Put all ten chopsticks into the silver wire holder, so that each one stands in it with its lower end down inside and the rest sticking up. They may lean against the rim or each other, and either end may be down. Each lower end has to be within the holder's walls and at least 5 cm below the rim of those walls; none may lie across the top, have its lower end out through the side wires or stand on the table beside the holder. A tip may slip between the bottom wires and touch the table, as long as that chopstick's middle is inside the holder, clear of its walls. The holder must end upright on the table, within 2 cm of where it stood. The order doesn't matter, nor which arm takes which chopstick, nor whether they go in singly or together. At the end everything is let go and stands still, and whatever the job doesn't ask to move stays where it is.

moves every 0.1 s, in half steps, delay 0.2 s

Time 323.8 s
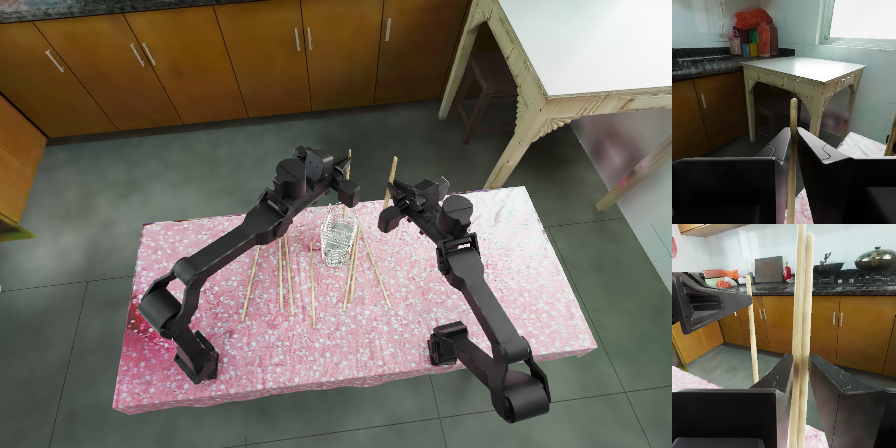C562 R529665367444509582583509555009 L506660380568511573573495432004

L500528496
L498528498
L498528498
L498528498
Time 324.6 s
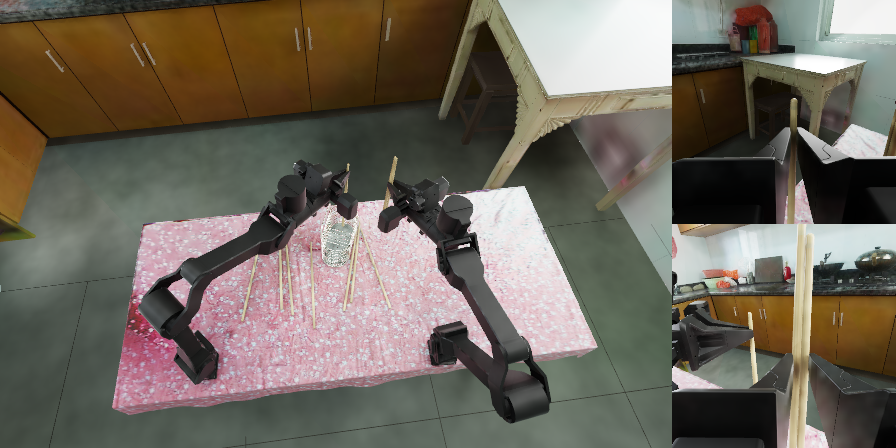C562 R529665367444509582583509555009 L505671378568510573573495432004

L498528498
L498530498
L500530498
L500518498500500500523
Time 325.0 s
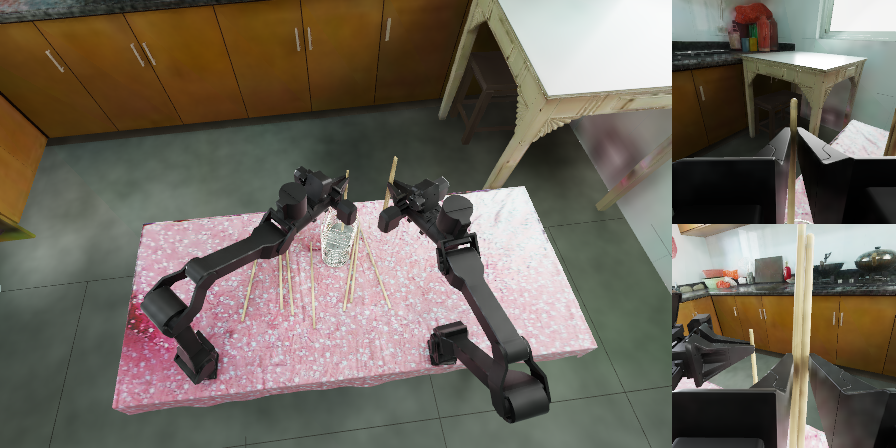C562 R529665367444509582583509555009 L505676378568510573573495432004

L500508498500500500523
L500500500500500500512
L500498500
L489486487
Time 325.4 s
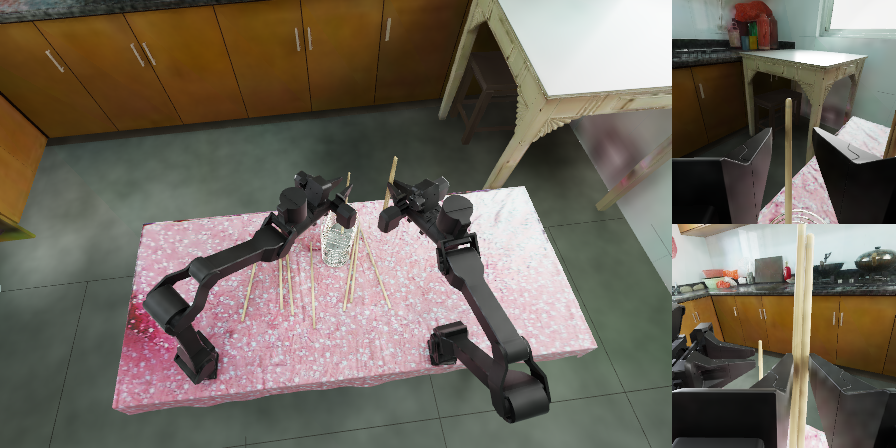C562 R529665367444509582583509555009 L505679377568510573573495432028

L480476475
L460456455501500508500
L445444438501500516500
L437436433504502528500
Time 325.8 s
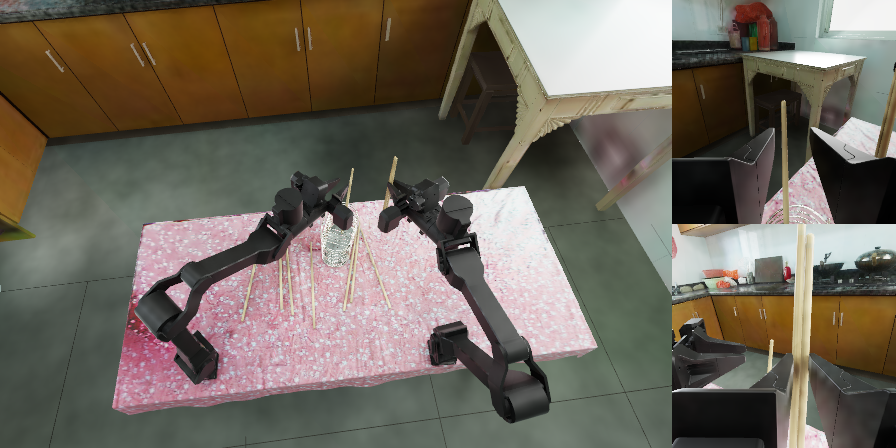C562 R529665367444509582583509555009 L501674373568512572573495432026

L437436431507504536500
L437440431505506538500
L439440430505506538500
L437440433505508538500
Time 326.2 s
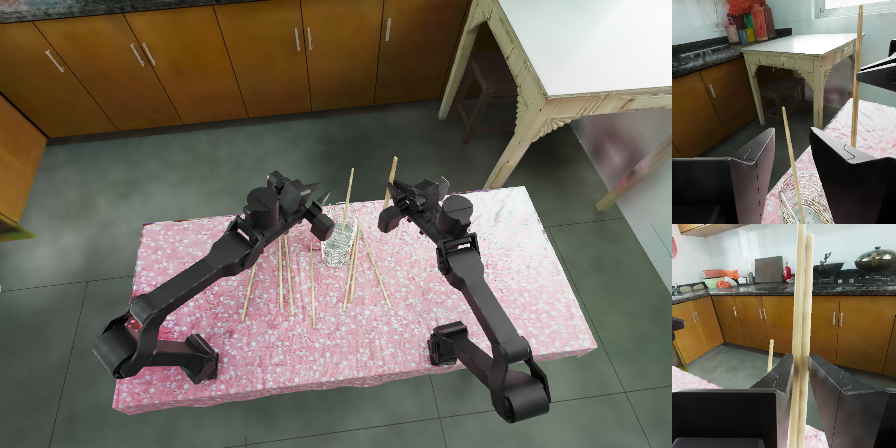C562 R529665367444509582583509555009 L488661359566524571570514430026

L437438431505508538500
L437440431503510538540
L439440430503512538540
L463464459502506522540
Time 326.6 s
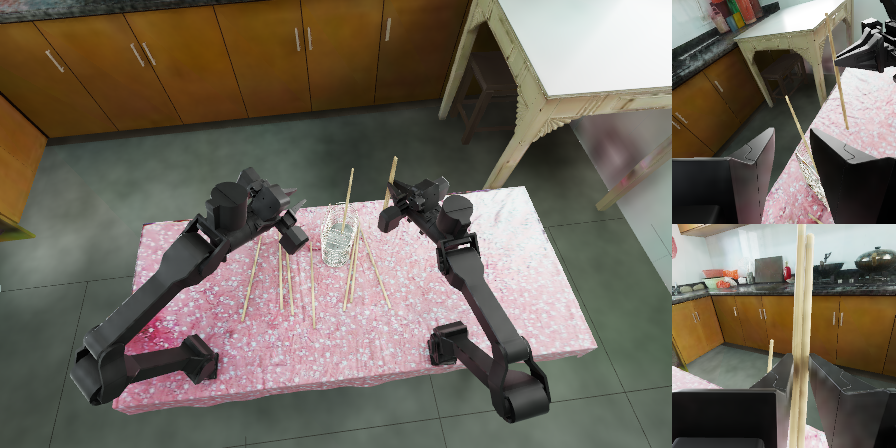C562 R529665367444509582583509555009 L476649345563539567559532426040

L487486485502502506519
L502502502500500500505
hold
hold
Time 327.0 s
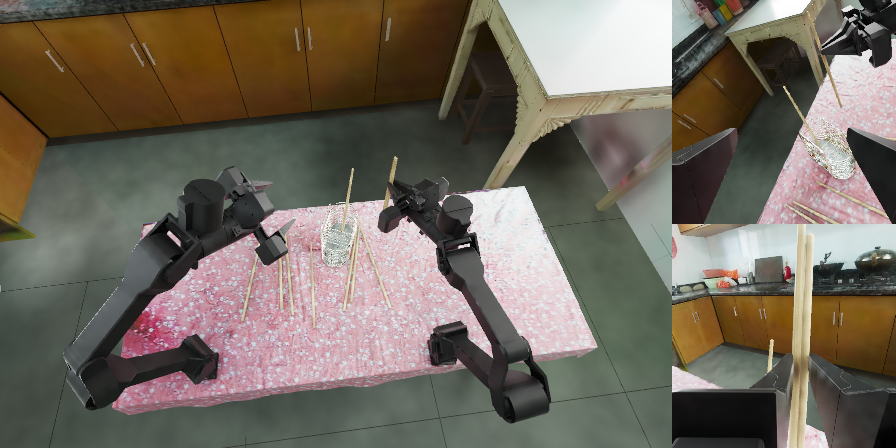C562 R529665367444509582583509555009 L471644340561544566554539425082

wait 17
R467472515502500500509
R434446527
R418430534
R421432536500502502500
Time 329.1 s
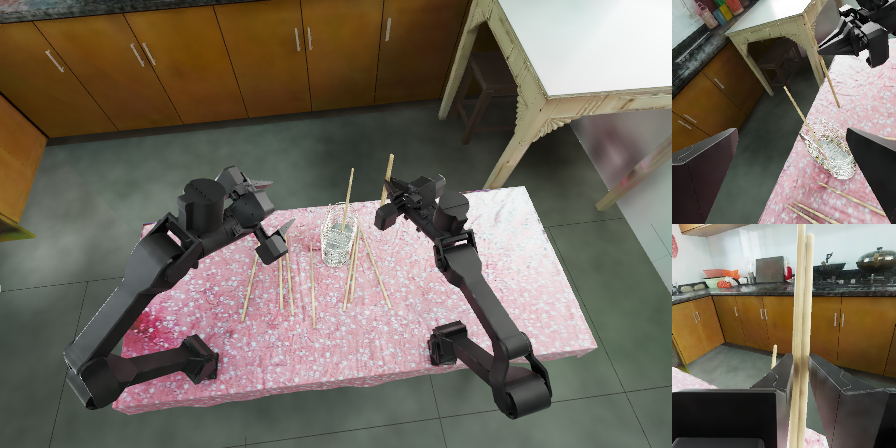C562 R522660370444508582583508556009 L471644340561544566553539425081

R420434534
R422434534502500502500
R448468522
R473502510
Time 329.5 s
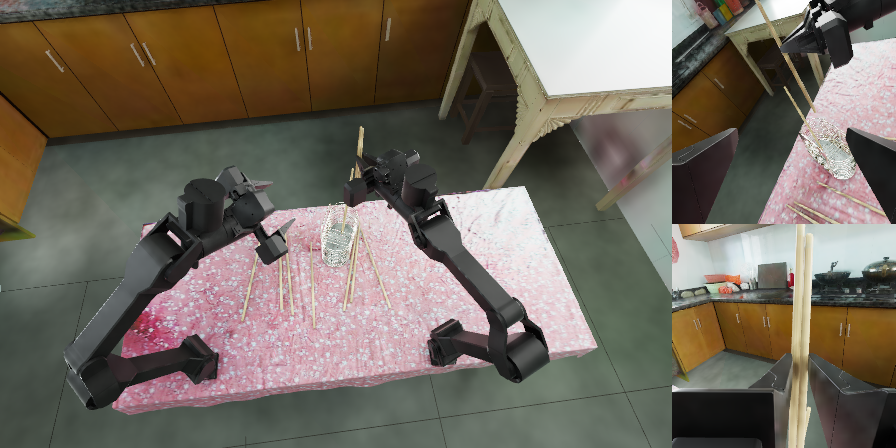C562 R506647377444508583583507556010 L471644340561544566553539425081

R488526505
R492530501
R498528500
R500528498
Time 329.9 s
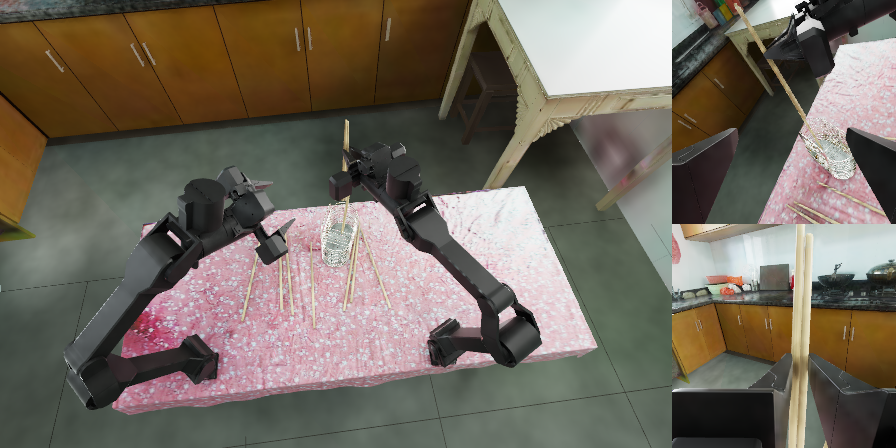C562 R502648378444507582583507556010 L471644340561544566553539425081

R498528498
R498528498
R498528498
R498528496
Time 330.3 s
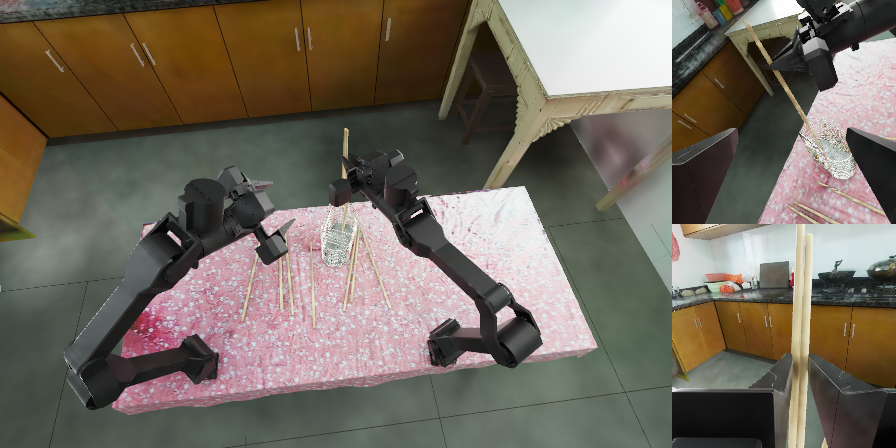C562 R502655378444507582583507556010 L471644340561544566553539425081

R500526498
R502528498
R500528498
R500528498
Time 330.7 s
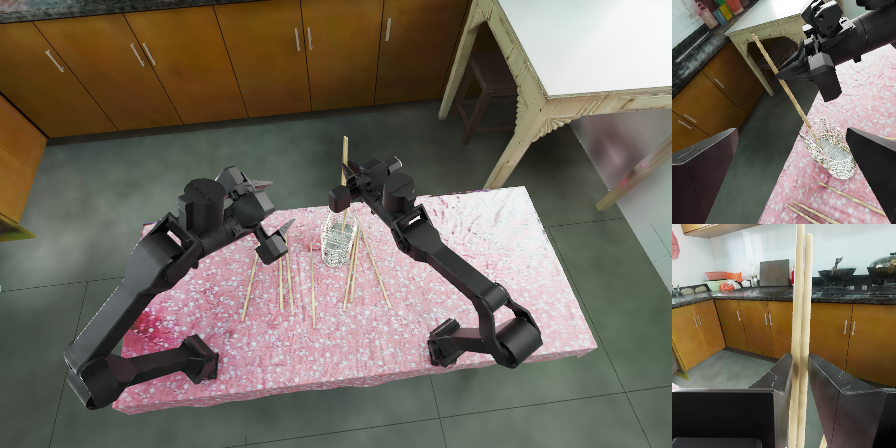C562 R502660377444507582583507556010 L471644340561544566553539425081

R498526498
R500530500
R500530498
R500528498
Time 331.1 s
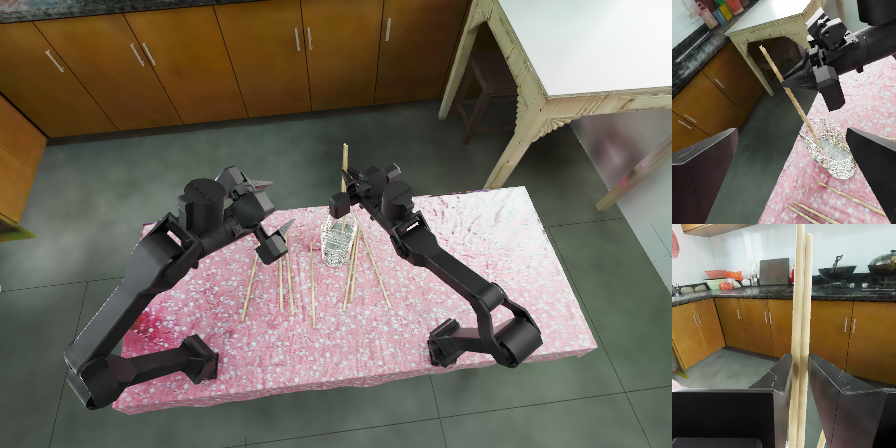C562 R502666376444507582583507556010 L471644340561544566553539425081

R498528498
R500528498
R498532498
R500530500
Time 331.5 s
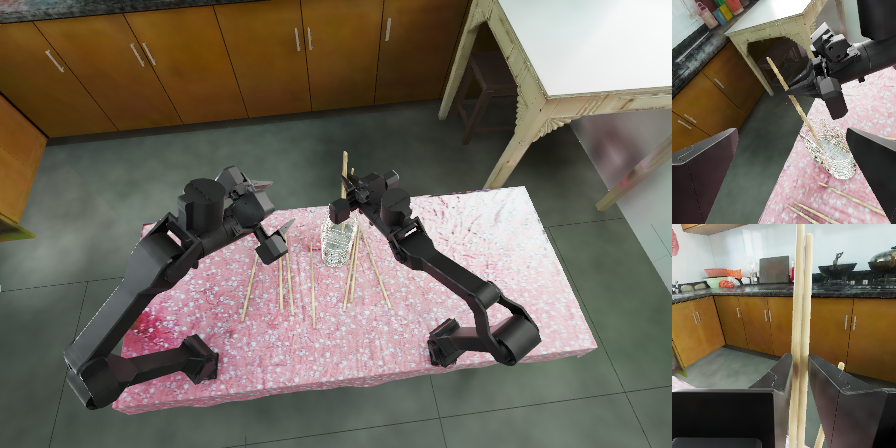C562 R502671376444507582583507556010 L471644340561544566553539425081

R500528498
R500528496
R498530498
R500532498
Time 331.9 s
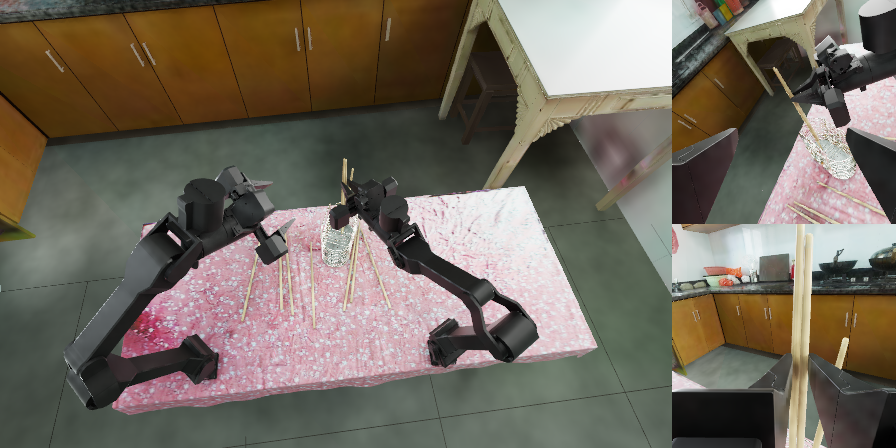C562 R502677375444507582583507556010 L471644340561544566553539425081

R500530498
R500528498
R498528498
R498528498
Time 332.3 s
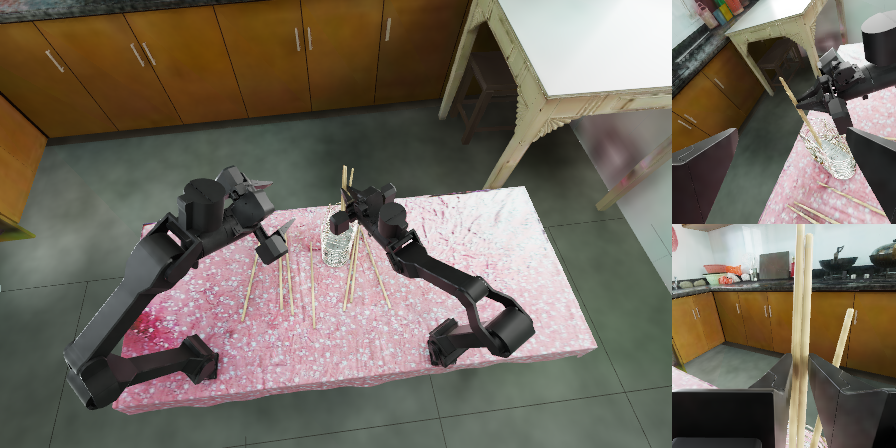C562 R502682374444507582583507556010 L471644340561544566553539425081

R500530498
R500530498
R500528498
R498528498
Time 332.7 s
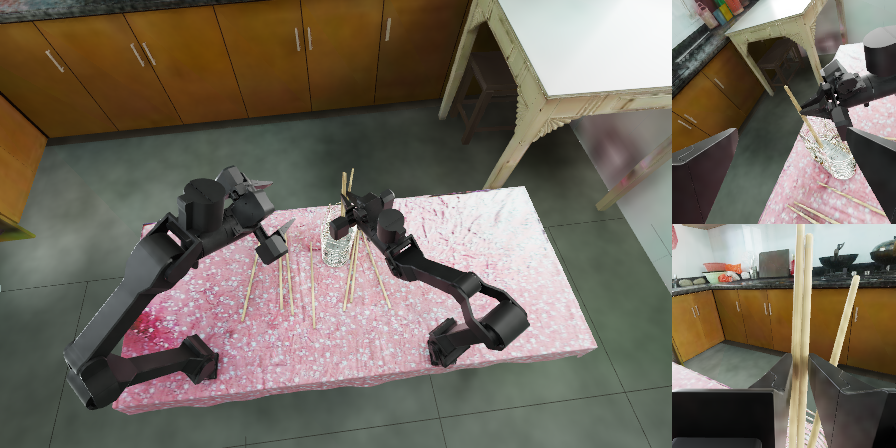C562 R502688374444507582583507556010 L471644340561544566553539425081

R500518498500500500524
R500510500500500500524
R500502500500500500513
hold
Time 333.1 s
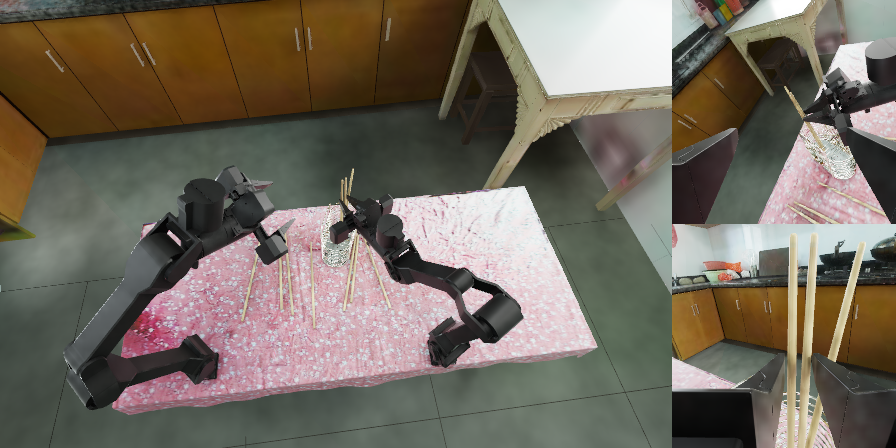C562 R501692373444507582583507556036 L471644340561544566553539425081

R509490487
R518476475
R536456451499500492500
R547442432501500484500
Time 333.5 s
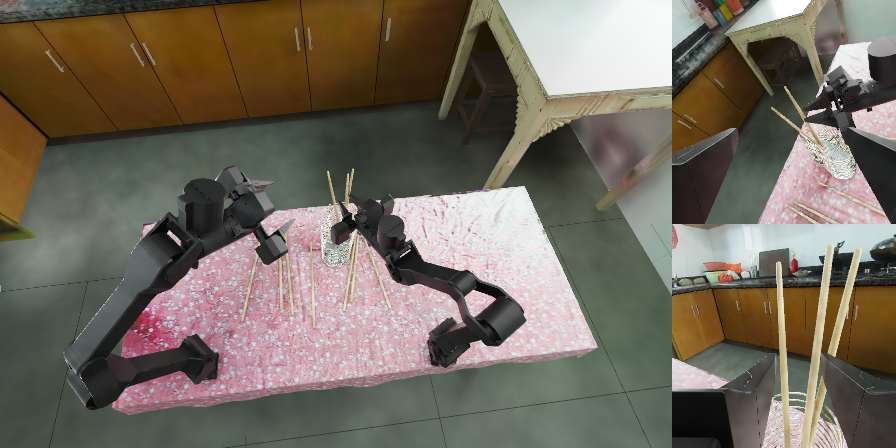C562 R503690372444507582583507556032 L471644340561544566553539425081

R552436424504498472500
R554436424505496465500
R554436424505494462495
R554438424505494462495
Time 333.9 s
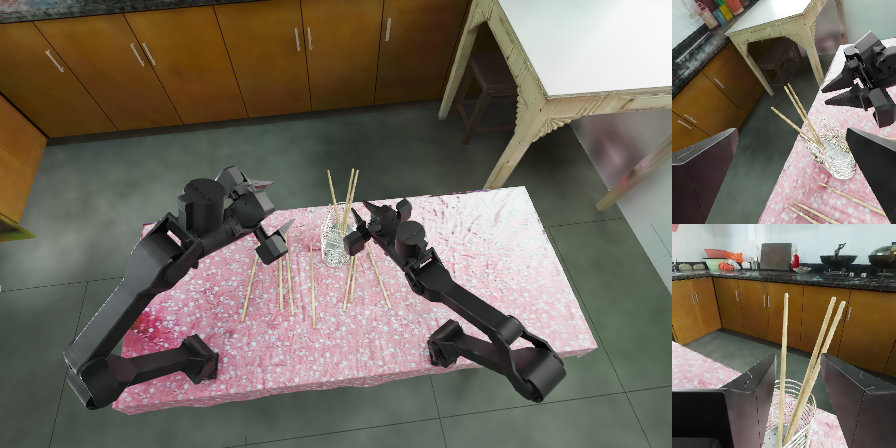C562 R513677357444515582582492557032 L471644340561544566553539425081

R533464453504496478495
R509490483501498492500
R500502500500500500495
hold
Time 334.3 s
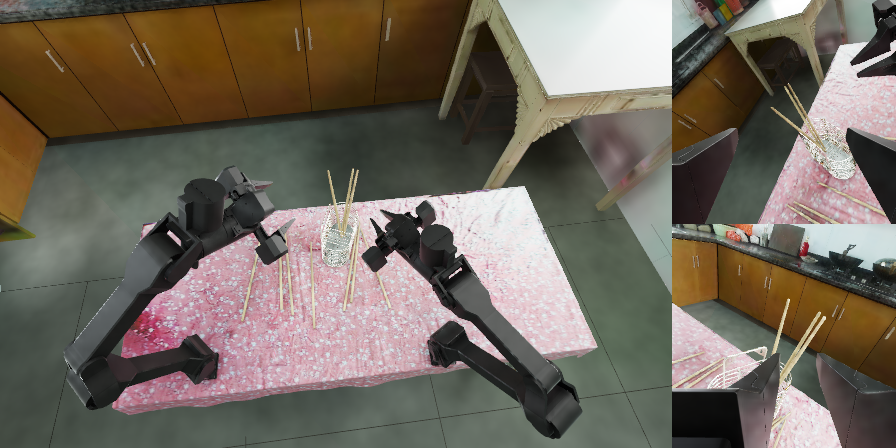C562 R520669348445522580577477560025 L471644340561544566553539425081

hold
hold
hold
hold
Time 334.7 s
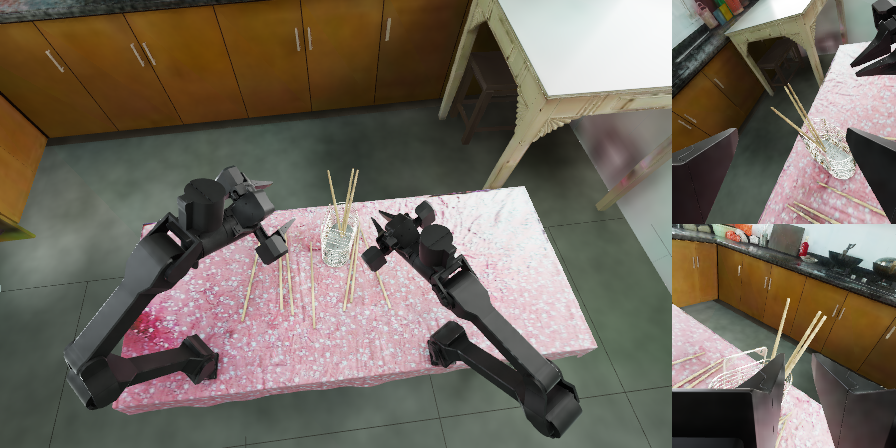C562 R520669348445522580577477560020 L471644340561544566553539425081

hold
L500506500
L504516502501504508500
L514530503501510516500
L521546506502514524500
L527562506502518530500
L528576504503524538500
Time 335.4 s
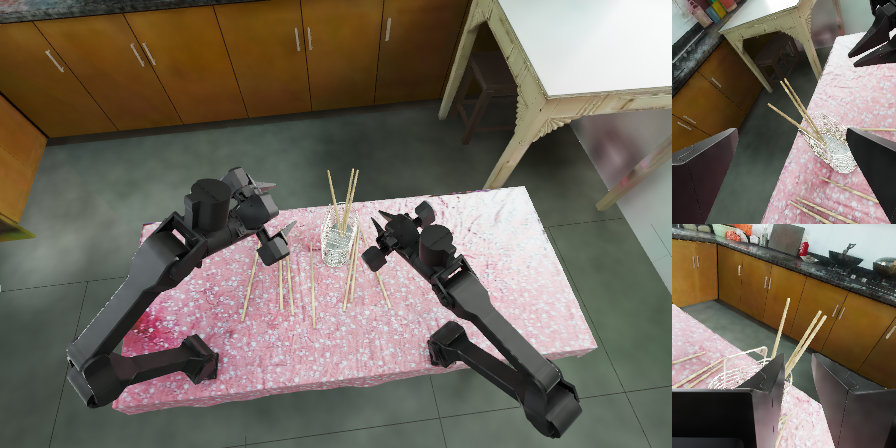C562 R520669348445522580577477560020 L473649341560549563546544423081

L530588500503528544500
L530598498504534548500
L529604492504538548500
L527612486504544552500
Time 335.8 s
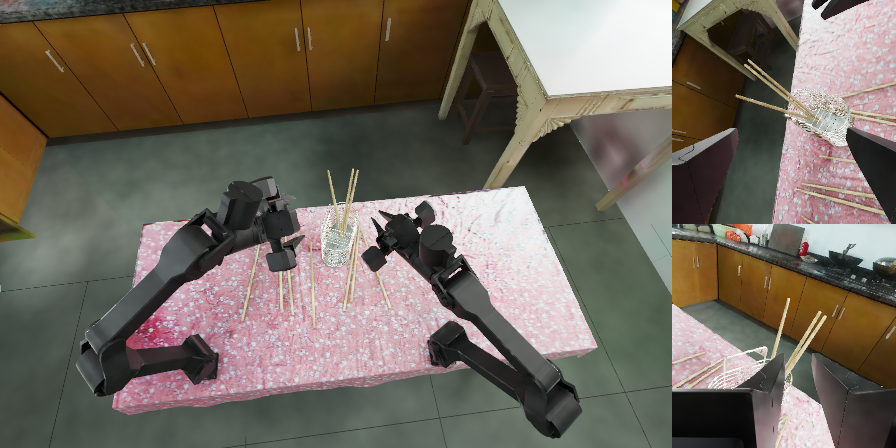C562 R520669348445522580577477560020 L478666340555565553515555418081

L523616480504548552500
L516618475502550552500
L512618469500554550500
L505614465498558548500
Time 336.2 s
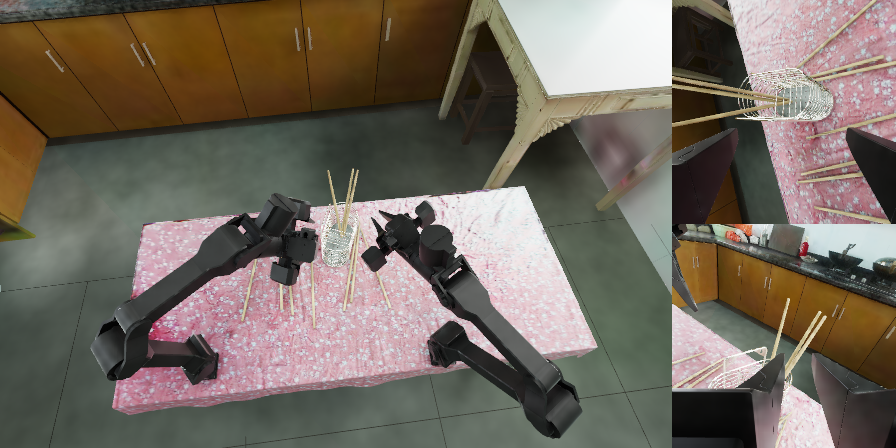C562 R520669348445522580577477560020 L482689337544581538469553422081

L497610460498558546500
L493604458495558542500
L489598457493558541500
L483590455493556537500
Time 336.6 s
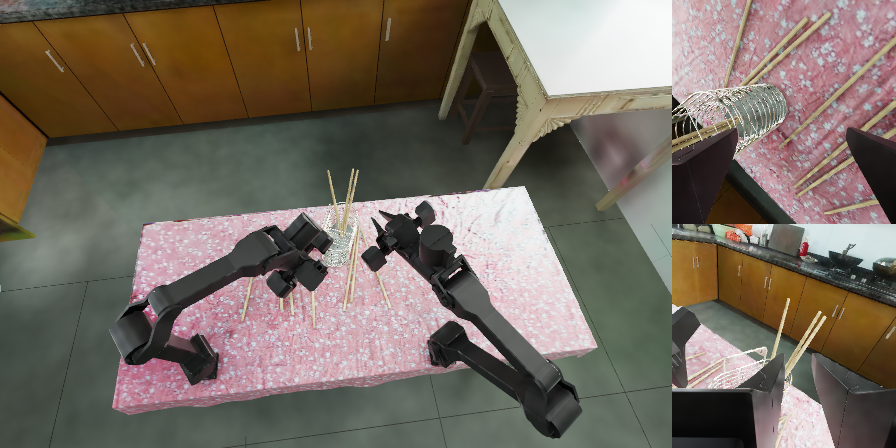C562 R520669348445522580577477560020 L481711329528594520426535442081

L479580455492554533500
L479570459490550529500
L479558465490544525500
L480548469492538521500
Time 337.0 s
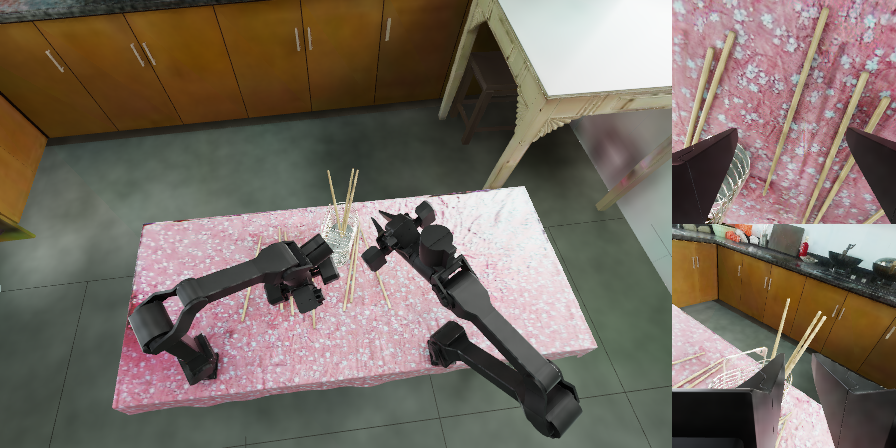C562 R520669348445522580577477560020 L477727320511599507404512473081

L482538473493530515500
L486528479495522510500
L493516488496512506500
L498506496
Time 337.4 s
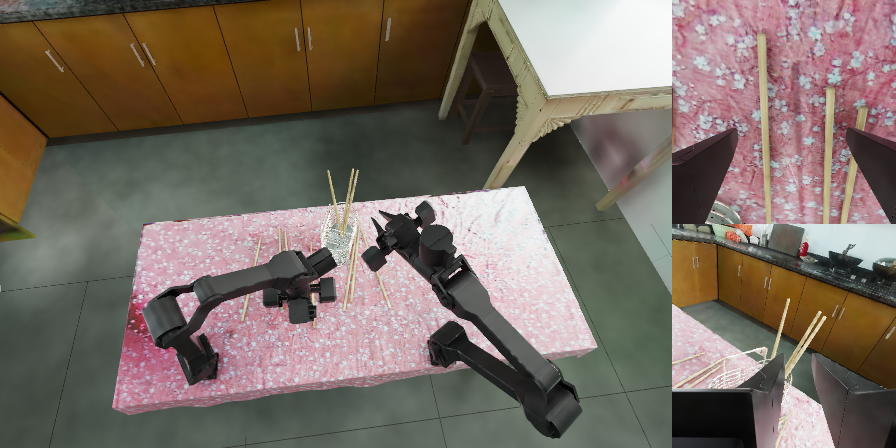C562 R520669348445522580577477560020 L473735315501600500400501494081

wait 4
R498500502
R498502502500498496500
R498512502501498488500
R498518502503498484500
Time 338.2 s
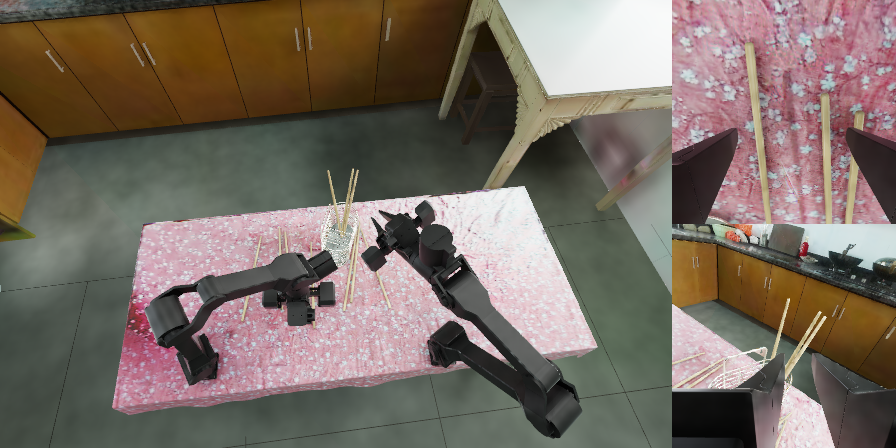C562 R520669348445523580577477560020 L473735315500600499400500496081

R496522504502496478500
R496530506502494474500
R494532506504490470500
R494538506505490465500
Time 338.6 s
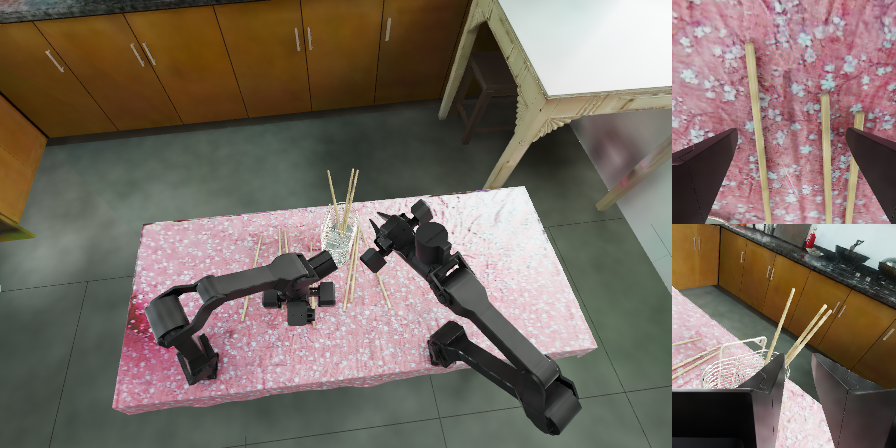C562 R519673348446529579571465562020 L473735315500600499400500496081

R494542504505488462500
R496546504505486458500
R498548504505482456500
R496552502502480454500
